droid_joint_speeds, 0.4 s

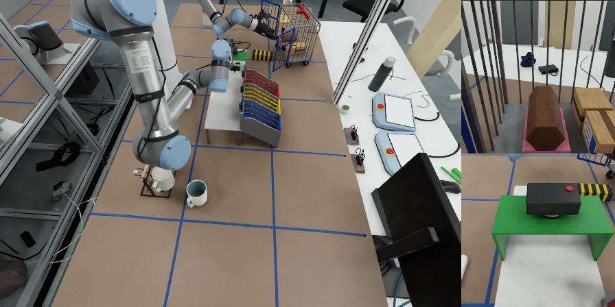R joints 32 -71 115 -50 121 -3, 343 -80 245, 1 64 -77, 100 -1 0, 78. L joints -38 -97 -93 -133 -55 -75, 634 469 142, 85 21 -48, 25 -97 0, 81. Camera 436 -1135 1007, -4 57 -82, 100 7 0

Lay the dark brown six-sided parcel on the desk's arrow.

[0.00, 0.00, 0.00, 0.00, 0.00, 0.00, 0.11, 0.00, 0.00, 0.00, 0.00, -0.01, 0.00, 0.07]
